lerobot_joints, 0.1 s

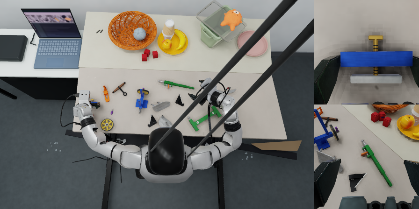R joints -37 -60 -11 -17 45 61 47, 326 -144 192, 57 66 -49, 77 -64 3, 82. L joints -39 68 -8 40 -22 55 -45, 297 400 12, 49 0 -87, 0 -100 0, 80. Camera -37 39 1046, 31 0 -95, 1 -100 1
{"right_j1.pos": -36.8, "right_j2.pos": -60.1, "right_j3.pos": -11.3, "right_j4.pos": -16.7, "right_j5.pos": 44.6, "right_j6.pos": 61.0, "right_j7.pos": 46.7, "right_grip.pos": 100, "left_j1.pos": -38.5, "left_j2.pos": 68.2, "left_j3.pos": -7.6, "left_j4.pos": 39.6, "left_j5.pos": -21.7, "left_j6.pos": 55.0, "left_j7.pos": -45.1, "left_grip.pos": 98}

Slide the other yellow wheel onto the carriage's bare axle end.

{"right_j1.pos": -36.8, "right_j2.pos": -60.1, "right_j3.pos": -11.3, "right_j4.pos": -16.7, "right_j5.pos": 44.6, "right_j6.pos": 61.0, "right_j7.pos": 46.7, "right_grip.pos": 100, "left_j1.pos": -37.6, "left_j2.pos": 68.7, "left_j3.pos": -6.7, "left_j4.pos": 38.4, "left_j5.pos": -22.5, "left_j6.pos": 55.4, "left_j7.pos": -45.1, "left_grip.pos": 100}
